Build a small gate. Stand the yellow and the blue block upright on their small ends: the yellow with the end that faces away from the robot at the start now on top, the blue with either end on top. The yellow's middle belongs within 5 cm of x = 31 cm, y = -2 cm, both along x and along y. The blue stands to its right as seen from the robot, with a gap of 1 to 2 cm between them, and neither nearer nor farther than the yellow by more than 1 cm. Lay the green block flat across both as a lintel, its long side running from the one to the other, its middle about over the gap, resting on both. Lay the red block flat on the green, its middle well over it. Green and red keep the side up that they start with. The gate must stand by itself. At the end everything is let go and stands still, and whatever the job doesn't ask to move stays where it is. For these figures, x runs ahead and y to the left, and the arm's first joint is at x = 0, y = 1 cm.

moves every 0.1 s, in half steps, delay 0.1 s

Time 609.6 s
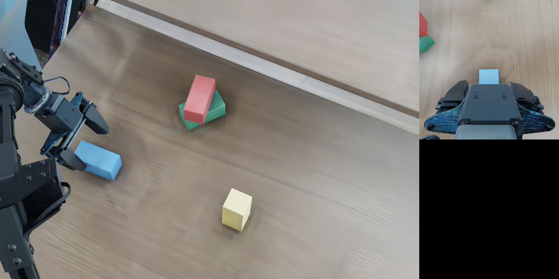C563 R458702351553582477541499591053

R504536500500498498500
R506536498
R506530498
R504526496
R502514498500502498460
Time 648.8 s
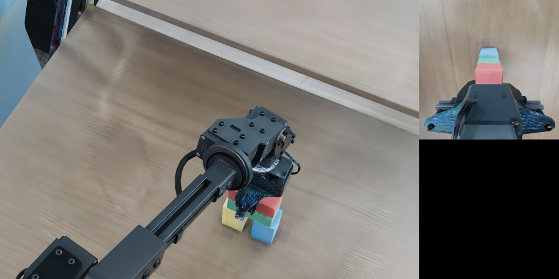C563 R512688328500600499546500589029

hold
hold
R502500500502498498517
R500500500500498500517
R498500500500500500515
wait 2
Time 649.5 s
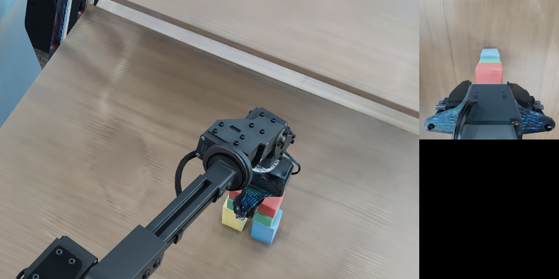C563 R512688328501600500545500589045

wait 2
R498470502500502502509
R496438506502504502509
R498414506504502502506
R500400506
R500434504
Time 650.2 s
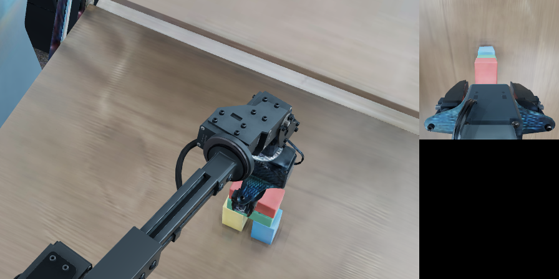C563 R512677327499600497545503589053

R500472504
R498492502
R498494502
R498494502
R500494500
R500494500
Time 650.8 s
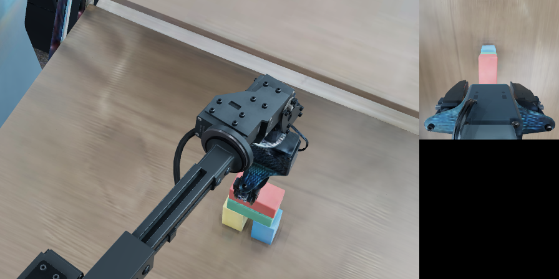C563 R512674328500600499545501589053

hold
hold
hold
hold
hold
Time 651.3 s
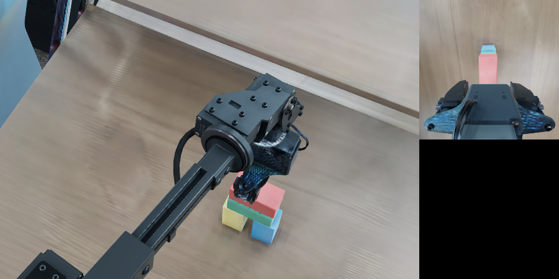C563 R512673328500600499545501589053

hold
hold
hold
hold
hold
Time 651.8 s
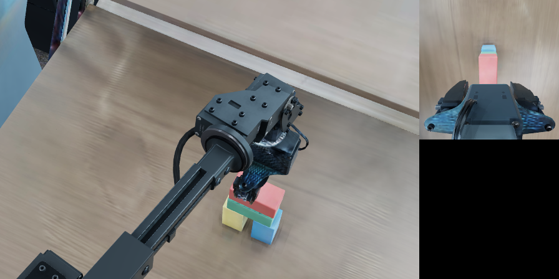C563 R512673328500600499545501589053

hold
hold
hold
hold
hold
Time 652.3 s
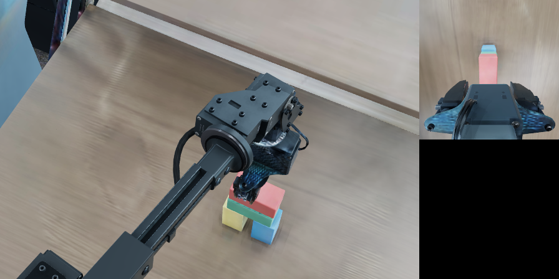C563 R512673328500600499545501589053

done
